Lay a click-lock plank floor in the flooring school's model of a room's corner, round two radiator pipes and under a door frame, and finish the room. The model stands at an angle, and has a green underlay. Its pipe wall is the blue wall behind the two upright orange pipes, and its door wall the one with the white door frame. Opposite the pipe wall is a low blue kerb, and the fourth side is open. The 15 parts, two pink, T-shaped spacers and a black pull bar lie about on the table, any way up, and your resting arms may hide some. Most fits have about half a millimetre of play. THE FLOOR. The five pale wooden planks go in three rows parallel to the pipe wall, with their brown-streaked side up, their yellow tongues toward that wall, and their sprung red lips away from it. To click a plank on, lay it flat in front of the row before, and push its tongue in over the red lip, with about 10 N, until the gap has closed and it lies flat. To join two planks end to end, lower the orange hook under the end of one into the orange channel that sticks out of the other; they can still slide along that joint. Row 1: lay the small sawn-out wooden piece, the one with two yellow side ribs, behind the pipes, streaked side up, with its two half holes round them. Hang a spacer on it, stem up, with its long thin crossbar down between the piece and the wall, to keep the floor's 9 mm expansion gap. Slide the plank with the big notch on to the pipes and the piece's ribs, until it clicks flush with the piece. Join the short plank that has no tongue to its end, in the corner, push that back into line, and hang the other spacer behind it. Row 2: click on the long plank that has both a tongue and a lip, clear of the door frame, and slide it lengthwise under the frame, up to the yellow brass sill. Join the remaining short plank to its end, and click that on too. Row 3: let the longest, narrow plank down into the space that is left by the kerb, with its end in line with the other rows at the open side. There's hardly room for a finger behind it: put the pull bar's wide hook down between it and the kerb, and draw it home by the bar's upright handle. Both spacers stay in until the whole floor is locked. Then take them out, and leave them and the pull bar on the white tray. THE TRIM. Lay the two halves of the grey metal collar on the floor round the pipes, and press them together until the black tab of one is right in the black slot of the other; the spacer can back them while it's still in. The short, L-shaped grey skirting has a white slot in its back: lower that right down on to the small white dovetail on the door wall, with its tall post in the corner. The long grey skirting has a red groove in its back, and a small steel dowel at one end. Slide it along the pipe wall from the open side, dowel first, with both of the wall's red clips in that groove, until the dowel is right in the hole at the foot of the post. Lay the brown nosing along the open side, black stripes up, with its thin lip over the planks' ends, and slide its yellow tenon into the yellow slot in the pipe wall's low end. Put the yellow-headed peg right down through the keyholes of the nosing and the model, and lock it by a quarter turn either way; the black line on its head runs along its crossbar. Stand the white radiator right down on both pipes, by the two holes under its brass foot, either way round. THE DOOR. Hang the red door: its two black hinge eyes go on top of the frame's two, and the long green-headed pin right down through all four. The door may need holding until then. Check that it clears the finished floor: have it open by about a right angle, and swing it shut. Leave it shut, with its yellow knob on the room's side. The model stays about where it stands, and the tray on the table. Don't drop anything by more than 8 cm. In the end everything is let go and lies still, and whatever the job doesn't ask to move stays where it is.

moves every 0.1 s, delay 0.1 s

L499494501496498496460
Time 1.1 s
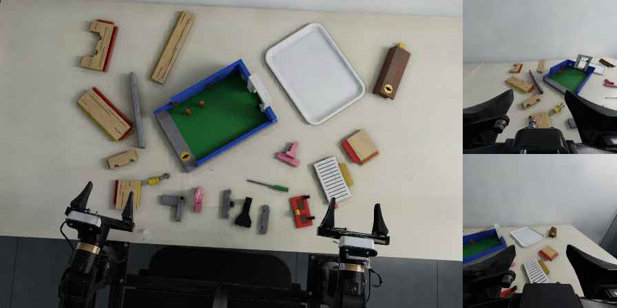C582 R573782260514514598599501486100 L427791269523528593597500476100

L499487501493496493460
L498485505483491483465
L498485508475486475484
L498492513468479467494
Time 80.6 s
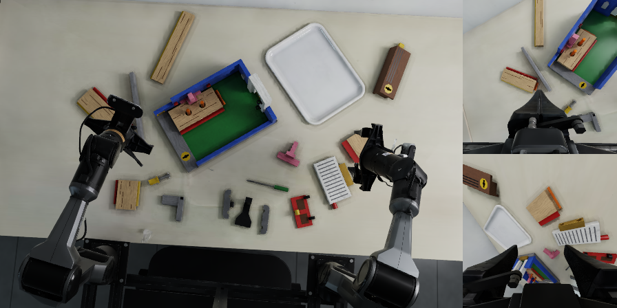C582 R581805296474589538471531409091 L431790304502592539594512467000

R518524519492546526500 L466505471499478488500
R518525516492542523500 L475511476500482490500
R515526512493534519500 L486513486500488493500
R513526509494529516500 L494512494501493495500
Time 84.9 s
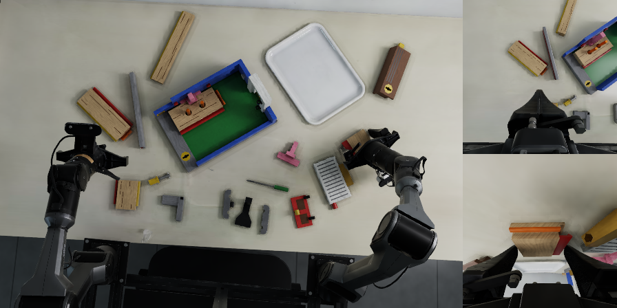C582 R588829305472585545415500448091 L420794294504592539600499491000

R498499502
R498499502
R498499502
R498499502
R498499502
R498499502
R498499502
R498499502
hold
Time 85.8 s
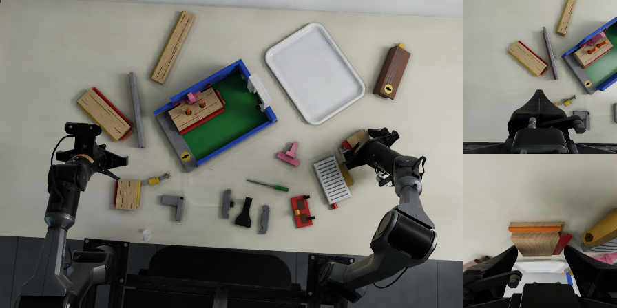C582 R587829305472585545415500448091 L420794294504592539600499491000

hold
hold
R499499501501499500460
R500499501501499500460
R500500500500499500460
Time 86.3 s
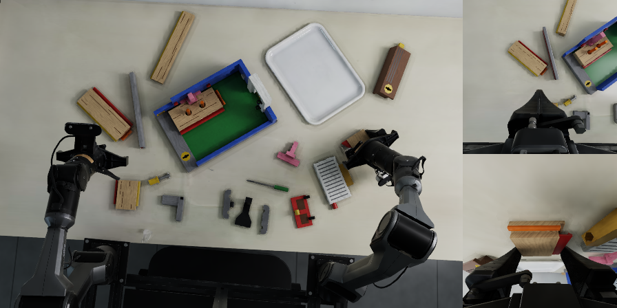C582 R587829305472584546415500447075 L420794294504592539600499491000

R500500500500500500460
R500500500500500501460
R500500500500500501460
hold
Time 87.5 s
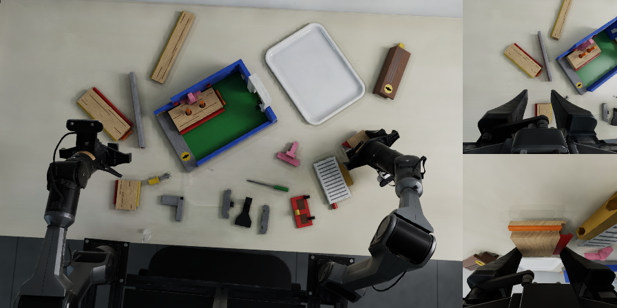C582 R587825304472585544417502444073 L426790295511591539599491492054

R511465491510466460490 L577480495489498470531
R512468491512459452490 L582479490487499469514
R514469493513457448490 L583478487486499469500
R511466498515456448490 L582476483484500469500
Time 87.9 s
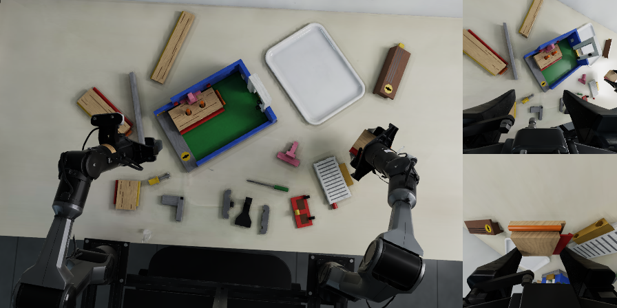C582 R589814300494588546459540418073 L454783294543586529590456498093

R507462502516455448490 L581474481482501470500
R500458506517454448490 L580472477480502471500
R495455508517454448490 L579470474479502471500
R486453510520454448490 L575470472478502473500
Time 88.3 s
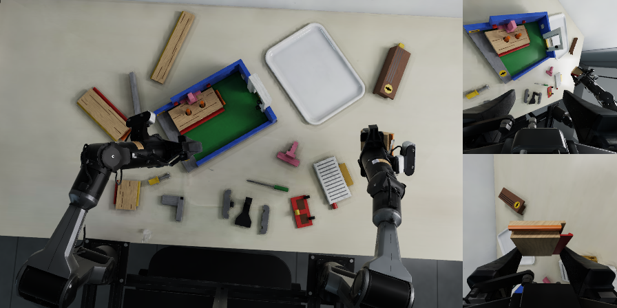C582 R588804300511578561530556423073 L480776289569571513571430510093

R479452510523454447490 L573470471478503474500
R469451508523454448490 L565473472479503477500
R462450506521454450490 L559476473480502480500
R451451502522454452490 L548482478484501485500
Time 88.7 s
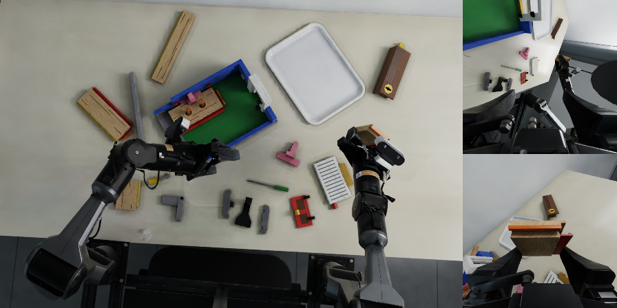C582 R580792301512557581588532464073 L502769280585552497551419528093

R443453497524454453490 L540488483487501488500
R435457489528454454490 L529493489492501492500
R430460483530454454490 L521497492496501495500
R426464474533455456490 L512497495499501497500
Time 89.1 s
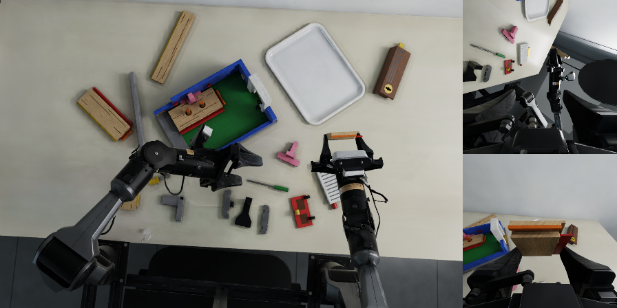C582 R564783299493538592599491511073 L512768276589544492544418538093

R424468467535456458490 L507495496
R430474462534461464490 L504495496
R436478461533465469490 L503495496
R449484467529473477490 L503495496
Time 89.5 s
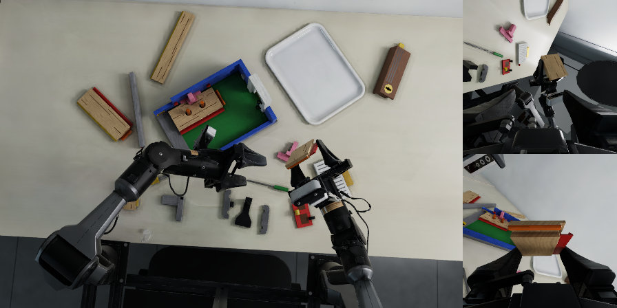C582 R539777288457518589564437544073 L513768276590543492543418539093

R459489473525479482490 L502495496
R473493483518487489490 L502495496
R485496493511493495490 L502495497
R493496498506497499490 L502495497
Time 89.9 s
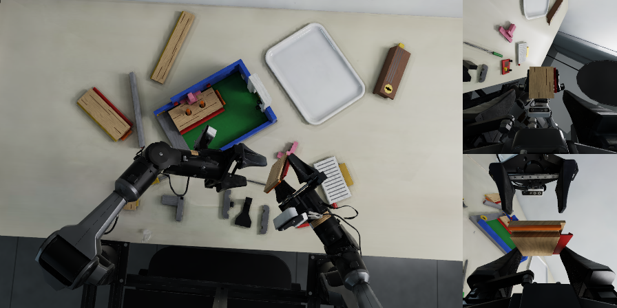C582 R529775282444510582544419539073 L514768276590543492543418539093

R496494499504499501490 L502496497
R497494498503499502490 L502496497
R498493498503499503490 L502496497
R498493498502499503490 L502496497
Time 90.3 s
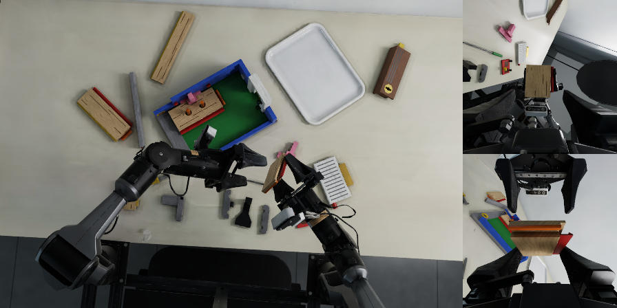C582 R528777282444510582541417538073 L514768276590543492542418538093

R498493498502499502490 L502496497
R498493499502499502490 L501496497
R498493499502499502490 L501497497
R498493499502499503490 L501498497
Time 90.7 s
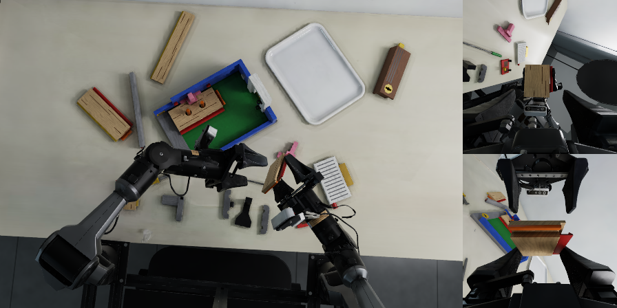C582 R528777282444510582541418539073 L514767276590543492542418538093

R498493499502499503490 L500498497
R498492499502499502490 L500498498
R498492499502499502490 L500498498
R498493498502499503490 L500498498
R498492499502499503490 L500498498
R498492499503499503490 L500498498
R498492499503499503490 L500498498
R497492498503499503490 L500499498
R497492498502499502490
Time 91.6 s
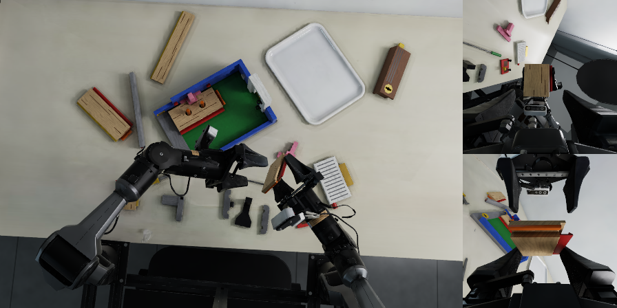C582 R528777282444510582541417538073 L514767276590542492542418538093

R498493498502499502490
R498493499502499502490
R498492499502499503490
R498492498502499503490
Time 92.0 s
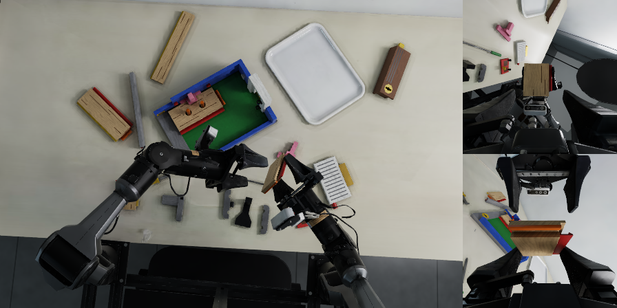C582 R528777282444510582541418539073 L514767276590542491542417537093

R498492498502499503490
R498492499502499503490
R498492499502499503490
R498492498502499503490
R498492498502499503490
R498492499502499503490
R498492499502499503490
R498492498502499503490
R498492498502499503490
R498492499502499503490
R498492499502499503490
R498492498502499503490
R498492498502499503490
R498492499502499503490
R498492499502499503490
R498492498502499503490
R498492498502499503490
R498492499502499503490
R498492499502499503490
R498492498502499503490
R498492498502499503490
R498492499502499503490
R498492499502499503490 L507507499499501499500
R498492498502499503490 L513512499498502498500
R498492498502499503490 L517516499498502498500
R498492499502499503490 L514516500498501498500
R498492499502499503490 L513513501
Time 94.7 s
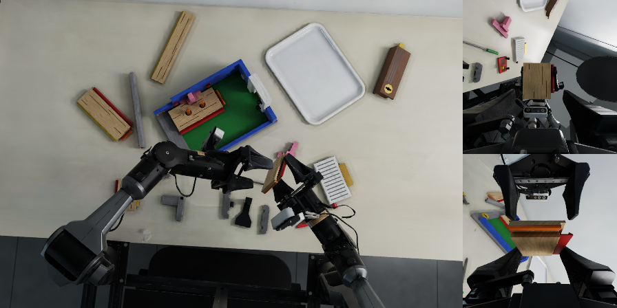C582 R528777282444510582541418539073 L518769275591540488541417538093

R498492498502499503490 L511510502
R498492498502499503490 L510510503
R498492499502499503490 L506508503
R498492499502499503490 L506506504
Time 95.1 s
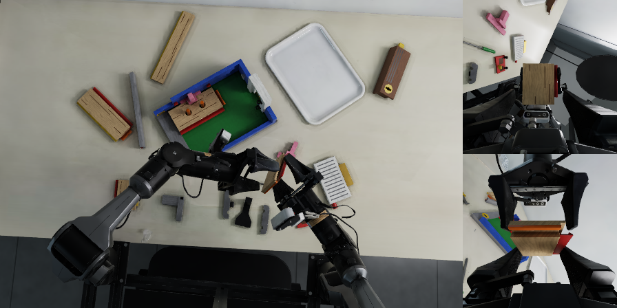C582 R528777282444510582541418539073 L521772274591538487540417538093

R498492498502499503490 L508505504
R498492498502499503490 L509506504
R498492499502499503490 L509506504
R498492499502499503490 L506505504
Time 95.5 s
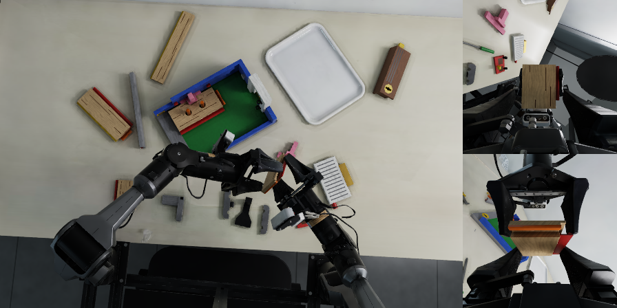C582 R528777282444510582541418539073 L523773274591538487540417538093

R498492499502499503490 L503504504
R498492498502499503490 L502503505
R498492498502499503490 L502503505
R498492499502499502490 L501503505
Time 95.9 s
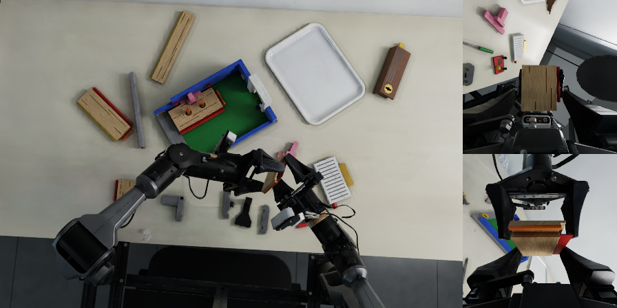C582 R528777282444510582542418539073 L524773273591538487540417538093

R498492499503499502490 L501503504
R498492499503499502490 L501503504
R498492498503499502490 L501503504
R499492499502499502490 L501503504
R498493499502499502490 L501503504
R498493498502499502490 L501503504
R498492498503499502490 L501502502
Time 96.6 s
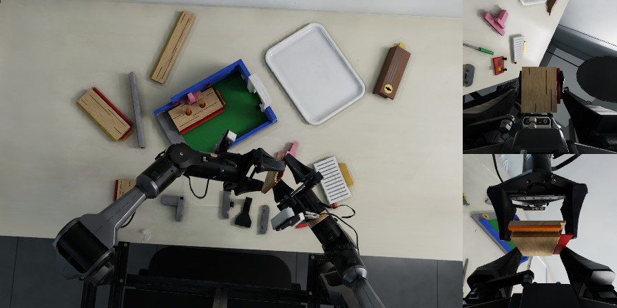C582 R528777282444510582542418539073 L524774274591539488540417538093

R499492499503499502490
R499492499503499502490
R498493499503499502490
R498493499502499502490
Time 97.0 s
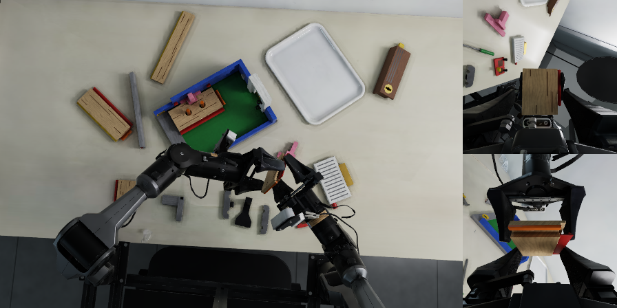C582 R528777282443510582542418539073 L524774274591539489540417538093

R498494498 L500500501500500500460
R499494499 L500500501500500500460
R499494499 L500499500500500500460
R499494499 L500500500500500500460
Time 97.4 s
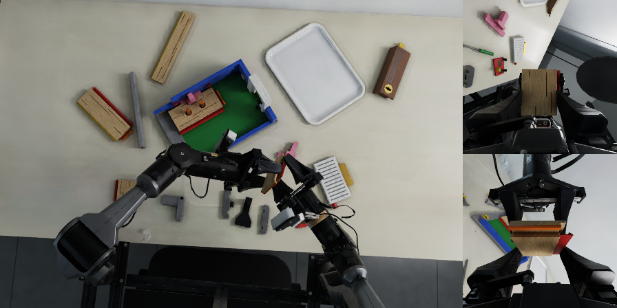C582 R528777282443510582542418539073 L524774275591539489540417538064

R499494499 L500500500500500500460
R499494499 L500500500500500500460
R499493499
R499493499
R499494499
R499494499
R499494499
R499494499
R499494499
R499494499
R499494499
R499494499
R499494499
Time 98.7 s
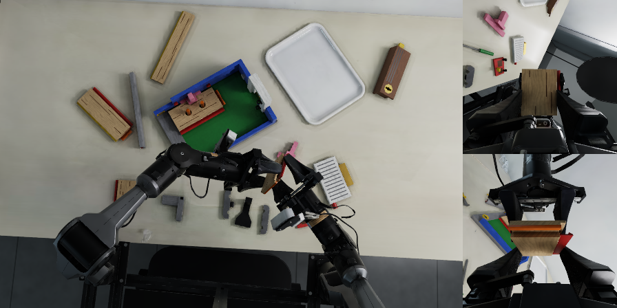C582 R528777282443510582542418539073 L525774275591539489540417538064

R499495499
R499495499
R499497500501500501527
R500500500500500500527
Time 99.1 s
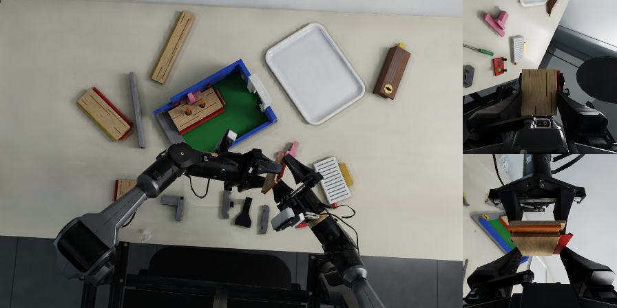C582 R528777282443509582542418539078 L525774275591539489540417538064

R500500500500500500521
hold
R505501494
R510500488
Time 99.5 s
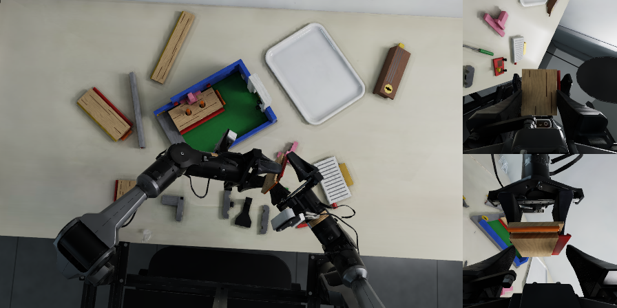C582 R528775282443508582543418538099 L525774275591539489540417538064

R513502483
R513506482497500498500
R513507484497501498500 L498489503504502500490
R514507487497502498500 L497479507508503500490
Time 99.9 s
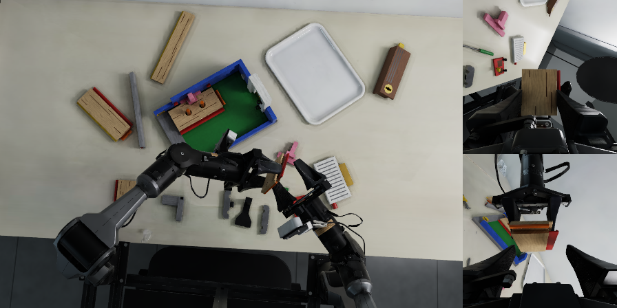C582 R532773276443506582544418537099 L525773275591539489540417538064

R528502500499510498500 L489464516525508503490
R542496512501518498500 L481454525540513505490
R560490520502527499500 L470455537554516511490
R572487524502533500500 L463461546561516516490
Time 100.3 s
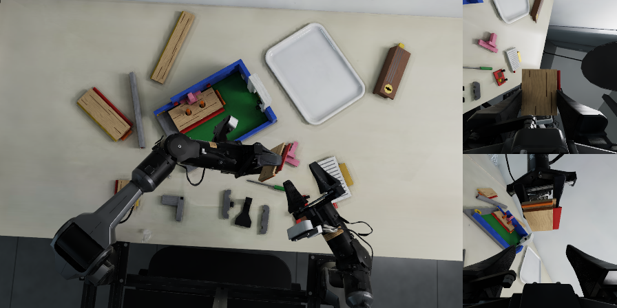C582 R541772277453505588548417530099 L522763282589544493545411508064

R581485523499536502500 L456477557561515523490
R586484520497538503500 L452488566560514528490
R589488515493538508500 L453507572553513532490
R590493510490539512500 L456523576545512534490
